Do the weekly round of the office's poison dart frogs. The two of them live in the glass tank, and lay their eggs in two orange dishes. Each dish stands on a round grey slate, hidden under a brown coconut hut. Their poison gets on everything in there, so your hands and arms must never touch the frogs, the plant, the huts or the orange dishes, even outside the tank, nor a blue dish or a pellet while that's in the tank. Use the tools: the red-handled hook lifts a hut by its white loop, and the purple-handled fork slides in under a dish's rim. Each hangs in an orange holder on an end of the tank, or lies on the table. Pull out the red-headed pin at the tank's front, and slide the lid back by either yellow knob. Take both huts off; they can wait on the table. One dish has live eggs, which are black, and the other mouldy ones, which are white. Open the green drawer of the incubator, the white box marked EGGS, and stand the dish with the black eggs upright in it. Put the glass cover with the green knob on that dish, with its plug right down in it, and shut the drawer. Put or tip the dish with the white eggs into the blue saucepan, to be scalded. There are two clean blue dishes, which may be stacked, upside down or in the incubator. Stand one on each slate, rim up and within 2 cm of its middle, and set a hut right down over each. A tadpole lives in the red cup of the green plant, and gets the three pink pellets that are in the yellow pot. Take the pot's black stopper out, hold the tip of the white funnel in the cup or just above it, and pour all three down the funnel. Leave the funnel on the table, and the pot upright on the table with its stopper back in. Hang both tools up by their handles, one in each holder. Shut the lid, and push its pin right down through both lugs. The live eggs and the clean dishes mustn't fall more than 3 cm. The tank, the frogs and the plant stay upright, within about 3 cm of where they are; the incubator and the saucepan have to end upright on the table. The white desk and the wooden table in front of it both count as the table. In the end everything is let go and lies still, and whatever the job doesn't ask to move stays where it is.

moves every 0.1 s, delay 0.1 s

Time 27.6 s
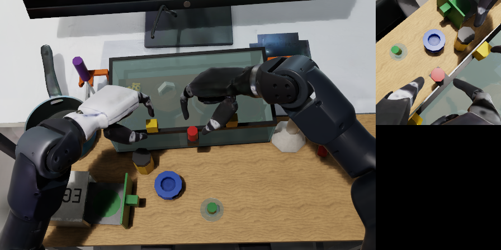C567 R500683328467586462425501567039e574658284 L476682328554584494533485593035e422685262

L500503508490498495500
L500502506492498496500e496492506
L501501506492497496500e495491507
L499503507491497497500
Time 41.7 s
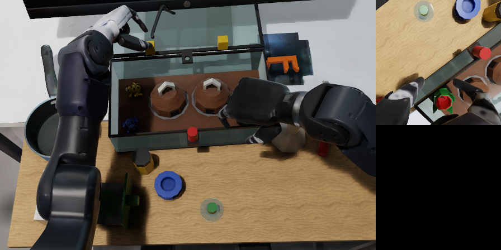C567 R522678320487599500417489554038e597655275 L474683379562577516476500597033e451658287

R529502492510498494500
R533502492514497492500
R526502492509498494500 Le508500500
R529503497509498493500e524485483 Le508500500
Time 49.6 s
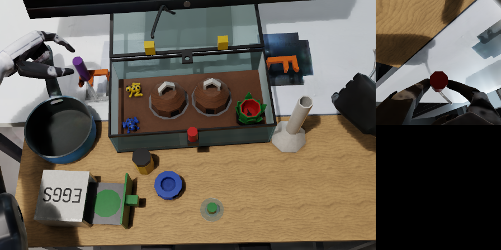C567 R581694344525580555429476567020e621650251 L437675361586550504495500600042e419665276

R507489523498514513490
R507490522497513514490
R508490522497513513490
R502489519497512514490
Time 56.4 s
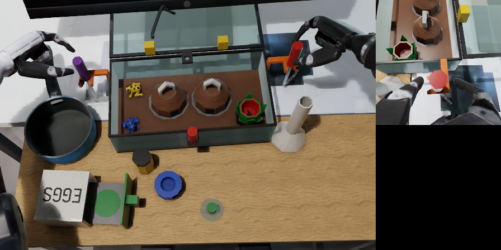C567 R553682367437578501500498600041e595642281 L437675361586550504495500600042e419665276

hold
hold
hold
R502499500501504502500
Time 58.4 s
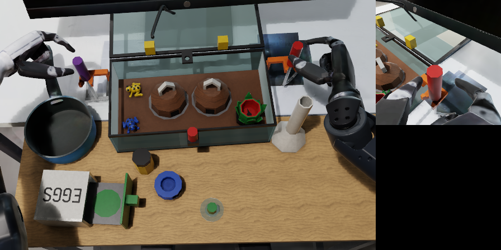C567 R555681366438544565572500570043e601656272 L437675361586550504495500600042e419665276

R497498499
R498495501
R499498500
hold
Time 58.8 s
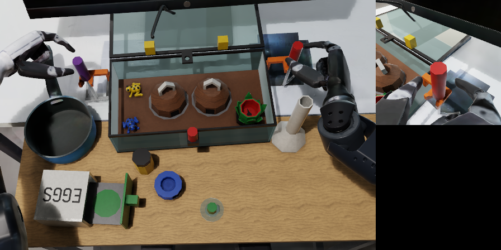C567 R553682366438543566573501568043e600655272 L437675361586550504495500600042e419665276

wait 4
L505505500
L510511500
L512516500
Re501486505 L513518499
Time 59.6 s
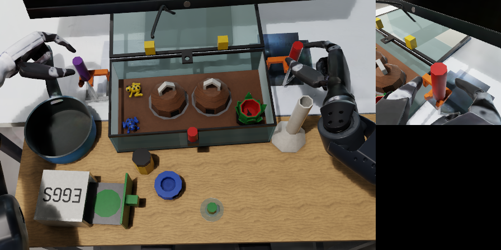C567 R553682366438543566573501568043e600655273 L438677361587550505494499600042e419666276

R499498504500501501500e499482509 L508512499
R500494509 L504506500
R499493507 L502502500500500501460
R499498503 L502502500500500501460
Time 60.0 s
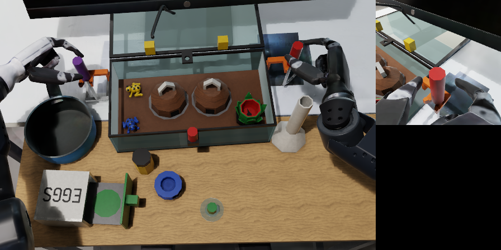C567 R553680367438542566573500568043e600651274 L440680361587550505494500600032e421668275

R499502500 L502501500500501500482e496499499
R499503499 L502501500500501500486e496499499
R499504499 L500502500499500501486
R499504499 L500501500499500500486
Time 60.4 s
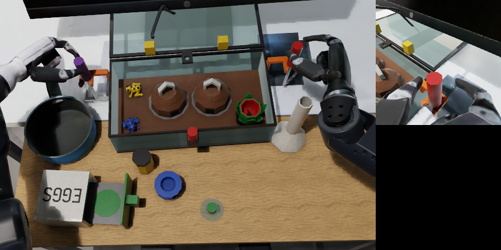C567 R553679368438542567573500568043e600650275 L440680361586550504495500600018e420668275

R499502500500500500460
R500501500500500500460
R500501500500500500480
R500501500500500500485
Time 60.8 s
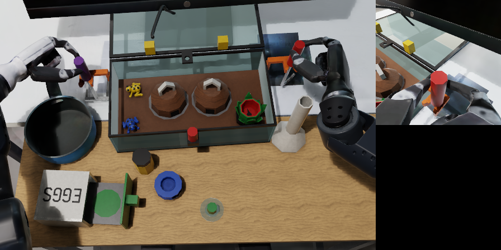C567 R553680368438542566573501568019e600650275 L440680361586550504495500600018e420668275

R500501500500500500485
R500500500500500500485
hold
hold
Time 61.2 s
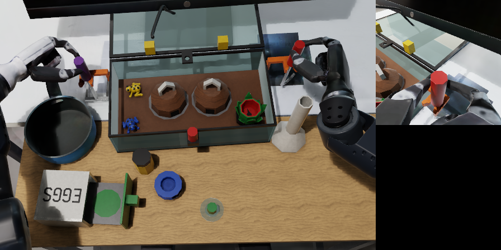C567 R553680368438542566573501568019e600650275 L440680361586550504495500600018e420667275

L499486500
L499472500
R501495499e502484504 L499461501
R502489499e503477505 L499453503504500501490
R502488500 L499464502504500501490
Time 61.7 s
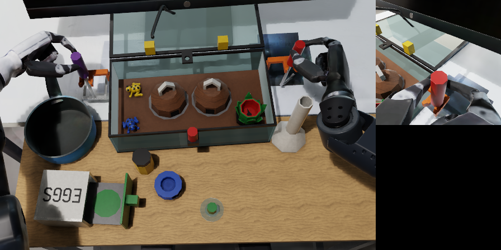C567 R553680367438542566573502568019e600648276 L440671360587550503494503600018e419665276

R501489501 L499476502503500500490
R502492487501496500490 L499488501e491494499
R502493472501492500490e523484486 L499493500e491496497
R506481472501489500490e527473484 L498497495
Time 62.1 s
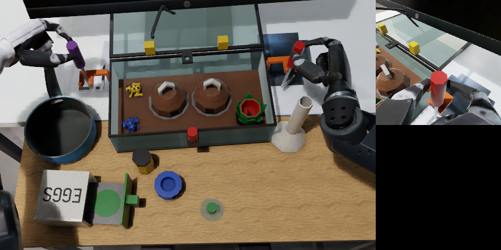C567 R552677362434542563569501572020e603642274 L441667360587550503495502600018e418663276

R507470478501487500490 L501496491
R508468491503493500490 L501497492
R508472494503495499490 L501497481
R503475492501492500490 L502495470
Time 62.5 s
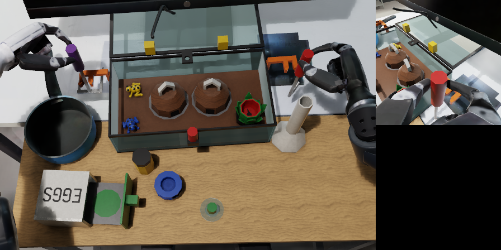C567 R554671356427542554560502580020e611635270 L441666358586551504494502600018e416666274

R502481494501494500490e507478495 L500496476e485514481
R505488499e503483499 L498499478e483511481
R502492501 L497500478
R500493502 L498497479
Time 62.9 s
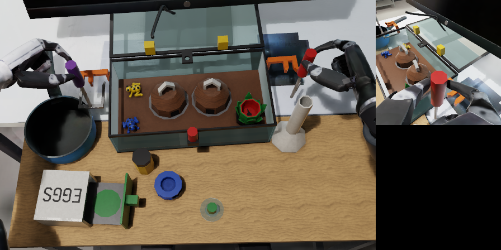C567 R554667354424543549555502584020e613629268 L442666348587550504494502600018e412671267

R500495501 L499497484
R500496501 L499496486
R501497501 L499495488e489501489
R500498500e499493502 L499495489e488500490
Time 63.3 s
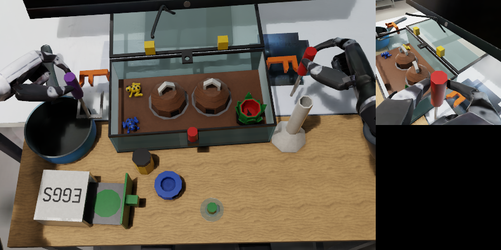C567 R553666354424542549555501584020e613628268 L442666342587550504495502600018e409675263

Re498492502 L497497491
L498497492
L500496492
L500496492
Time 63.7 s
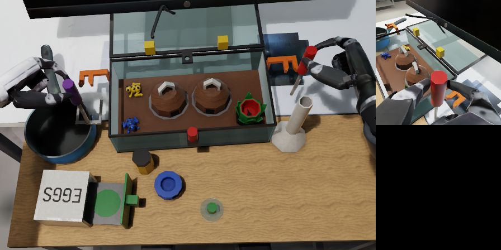C567 R553665354424542549555501584020e612627269 L442666338586550504495502600018e406675260

L499495494
L499495497
L499494499
L499494500
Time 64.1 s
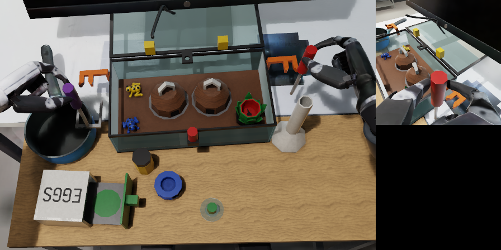C567 R553665354424542549555501584020e612627269 L442666337586550504494501600018e406676259

L499494500
L500495500
L500496499
L500498500
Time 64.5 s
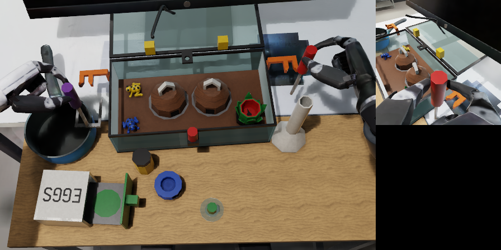C567 R553665354424542549555501584020e612626269 L442665337586550504494501600018e406676259

hold
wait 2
R500485500
R501469500500498500490
R499449501502496500490
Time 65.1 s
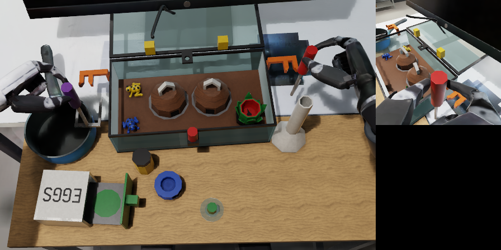C567 R553663354424542549554502584020e612624268 L442665337586550505494501600018e406676259

R498437502502496500490
R485448499503492499490
R473462497504488499490e492472503
R469477495502487499490e489477507
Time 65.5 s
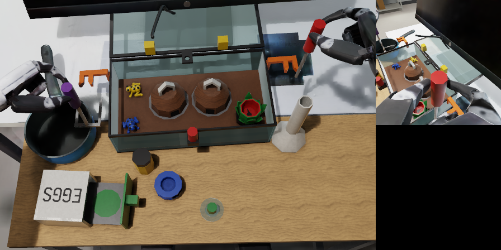C567 R551645353420541543548501588020e613614266 L442665337586550505494500600018e406676259

R465486494501486499490
R462490494502486500490
R461498494501486500490
R461501493500485499490
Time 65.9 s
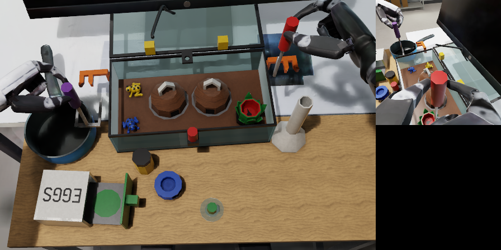C567 R538641351414542528531499595020e609610270 L442665337586550505494500600018e406676259

R460502492500485499490e482496515
R462501493501486499490
R461500493501486499490
R460500493500485499490
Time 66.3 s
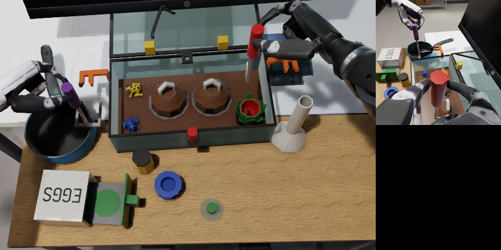C567 R524641348410542512512499599020e603609275 L442665337586550505494500600018e406676259

R460500492500485499490
R460500492501486500490
R459500492501485500490
R460501492500485499490
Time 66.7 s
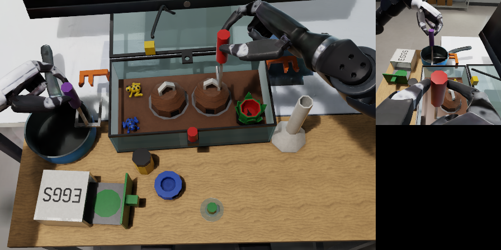C567 R510641345410543494493498600020e596610280 L442665337586550505494500600018e406676259

R461507492500486499490
R462512492501486500490
R464516492500486500490
R476528494499490499490
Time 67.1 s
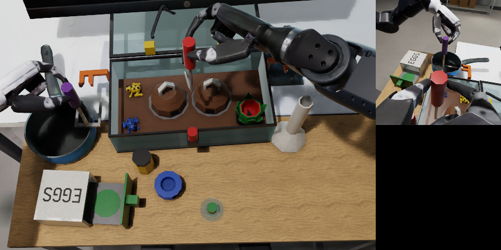C567 R497643343412543478474497597020e587613286 L442665337586550505494500600018e406676259

R487534497499494499490
R493534497498496499490
R496530498498497499490
R497520498e498521502
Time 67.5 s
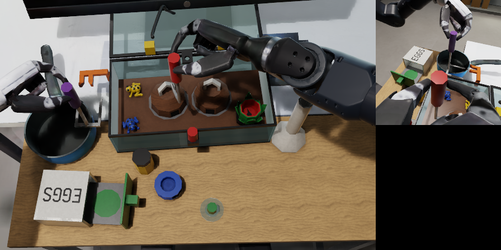C567 R492653342415544471467497594020e581620289 L442665337586550505494500600018e406676259

R497517498e500520501
R499516499
R500516499
R500513498499499500490
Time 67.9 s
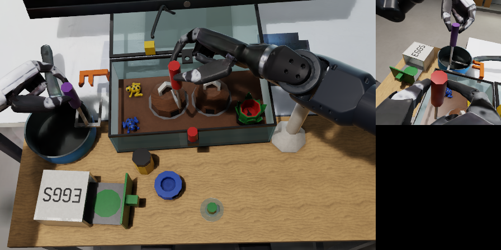C567 R491659342415544470466498594020e581626289 L442665337586550505494500600018e406676259

R499511498
R499511499
R499512499
R499511498e499515499
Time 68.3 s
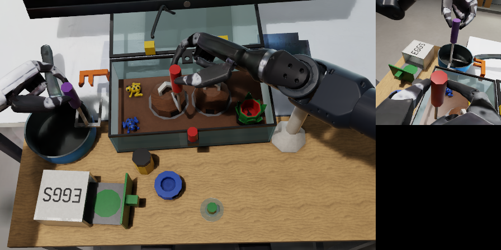C567 R491661342415543470465497594020e581628289 L442665337586550505494500600018e406676259

R499508498e500512499
R499505499
R500504499
R499503499
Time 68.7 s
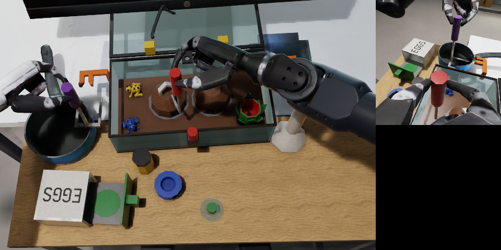C567 R491663342415543470465497594020e581631289 L442665337586550505494500600018e406676259

R499502499
R499502499
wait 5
R496503505501499500490
R493505511502500501490
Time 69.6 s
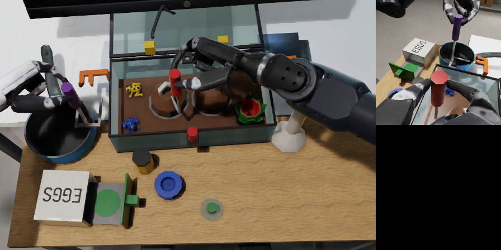C567 R491664342415544469465498593020e580631289 L442665337586550505494500600018e406676259

R493504508
R494503502
R495499504
R495496509501499501490e491509502
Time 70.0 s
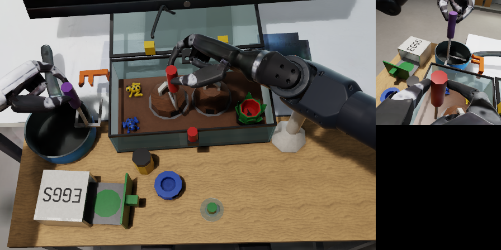C567 R489665345415544470465497594020e576634290 L442665337586550505494500600018e406676259

R493495513e486510503
R491496516
R492498513
R492496510
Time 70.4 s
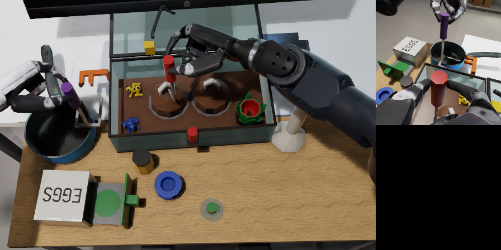C567 R488665351415544470465496593020e571636292 L442665337586550505494500600018e406676259

R494495505
R496496502
R498495500
R500493500
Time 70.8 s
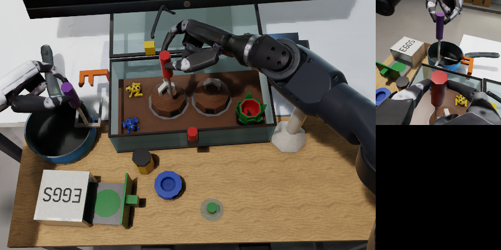C567 R486664352415544470464496593020e568636292 L442665337586550505494500600018e406676259

R501487500
R501482500
R501475501e505491500
R501470501e506489500
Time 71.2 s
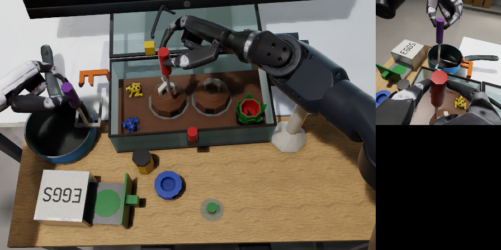C567 R486660352415543469464496593020e569634292 L442665337586550505494500600018e406676259

R500478501
R501489501
R501496500
R501498500
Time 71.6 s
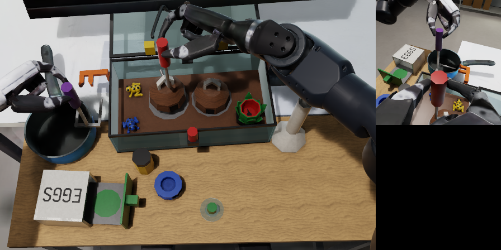C567 R486654352415543469464496593020e570632292 L442665337586550505494500600018e406676259

R501497501
R501497501
R500498500
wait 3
R507487495
R513475490
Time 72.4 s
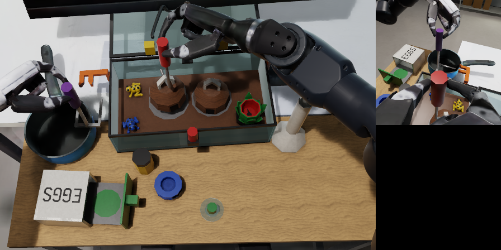C567 R486654351415543469464496593020e571631292 L442665337586550505494500600018e406676259

R521462487
R526456486
R528455485502500500490
R528455484502499500490
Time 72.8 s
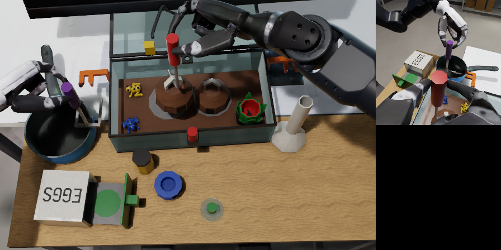C567 R493641345415543468463497593020e581623289 L442665337586550505494500600018e406676259

R530459481
R532463478501499500490
R534477478
R535488479
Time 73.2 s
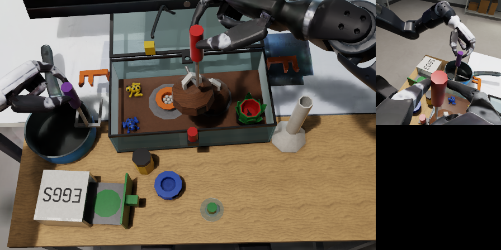C567 R504626336416542466461496592020e594614282 L442665337586550505494500600018e406676259

R530496482500500499490
R531499482
R531500479500499500490
R529500480
